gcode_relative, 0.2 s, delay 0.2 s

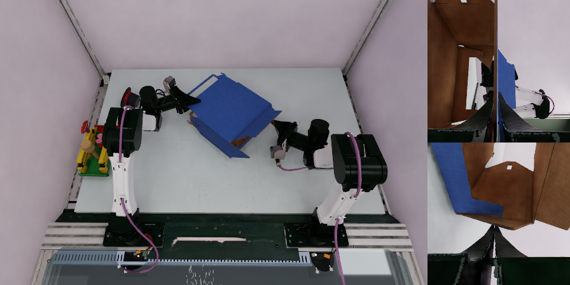R 400 -201 86, 57 79 -23, 17 17 97, 0. L 490 100 122, 37 -93 2, 1 2 100, 3. Camera -163 11 941, 49 3 -87, 0 -100 -3

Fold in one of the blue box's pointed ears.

T1 G91 G1 X2.6 Y4.4 Z-0.4 A-0.1 B0.0 C-0.2 S0.0
T2 G91 G1 X-0.1 Y0.4 Z-0.1 A-0.3 B0.0 C0.0 S0.0
